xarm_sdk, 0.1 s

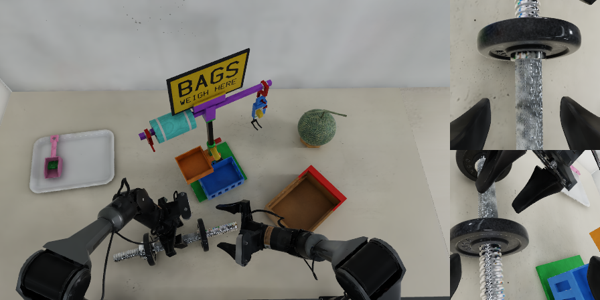R 215 -6 111, 31 85 -44, 81 1 59, 104. L 204 111 77, -15 -40 -90, -94 -23 26, 58. Camera -2 -7 1046, 43 -1 -90, -2 -100 0
right.set_servo_cartesian([214.7, -5.7, 111.1, 126.7, -43.1, 133.1])
right.set_gripper_position(842)
left.set_servo_cartesian([203.6, 111.1, 76.9, 164.2, -19.9, -71.0])
left.set_gripper_position(475)

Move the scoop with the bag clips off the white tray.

right.set_servo_cartesian([241.5, -26.7, 123.6, 126.5, -48.8, 124.3])
right.set_gripper_position(509)
left.set_servo_cartesian([228.1, 131.3, 98.5, 164.5, -19.0, -66.7])
left.set_gripper_position(486)
